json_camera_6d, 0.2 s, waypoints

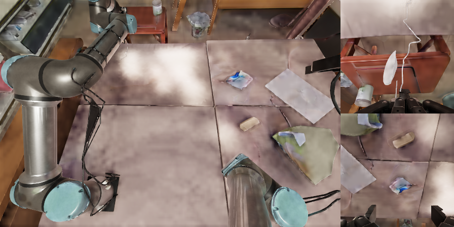R 445 -127 395, 5 -9 99, -100 2 5, 88. L -310 -631 860, 7 -36 93, -100 -8 5, 2. Camera 756, -1 -43 -90
{"right": {"position": [0.445, -0.127, 0.395], "rotation": [0.025, 0.996, 0.086, -0.998, 0.021, 0.051], "gripper": 0.088}, "left": {"position": [-0.310, -0.631, 0.860], "rotation": [-0.056, 0.930, 0.363, -0.996, -0.079, 0.049], "gripper": 0.002}}

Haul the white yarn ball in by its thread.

{"right": {"position": [0.445, -0.127, 0.395], "rotation": [0.025, 0.996, 0.086, -0.998, 0.021, 0.051], "gripper": 0.088}, "left": {"position": [-0.308, -0.628, 0.852], "rotation": [-0.058, 0.933, 0.355, -0.995, -0.082, 0.053], "gripper": 0.000}}
